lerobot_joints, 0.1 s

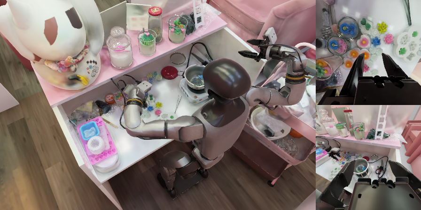R joints 40 -62 -106 -23 82 74 49, 165 -280 331, 88 36 -31, 36 -93 -5, 82. L joints -70 67 -64 0 -30 50 -63, 302 155 74, 7 -33 -94, -95 -31 4, 40. Camera -235 423 1005, 45 -30 -84, -55 -84 1
{"right_j1.pos": 40.0, "right_j2.pos": -61.8, "right_j3.pos": -106.1, "right_j4.pos": -23.1, "right_j5.pos": 82.4, "right_j6.pos": 74.0, "right_j7.pos": 48.9, "right_grip.pos": 100, "left_j1.pos": -70.0, "left_j2.pos": 67.0, "left_j3.pos": -63.6, "left_j4.pos": 0.1, "left_j5.pos": -29.5, "left_j6.pos": 49.7, "left_j7.pos": -62.5, "left_grip.pos": 49}

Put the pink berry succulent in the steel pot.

{"right_j1.pos": 40.0, "right_j2.pos": -61.8, "right_j3.pos": -106.1, "right_j4.pos": -23.1, "right_j5.pos": 82.4, "right_j6.pos": 74.0, "right_j7.pos": 48.9, "right_grip.pos": 100, "left_j1.pos": -67.5, "left_j2.pos": 69.5, "left_j3.pos": -64.2, "left_j4.pos": 5.0, "left_j5.pos": -28.2, "left_j6.pos": 44.7, "left_j7.pos": -62.9, "left_grip.pos": 50}
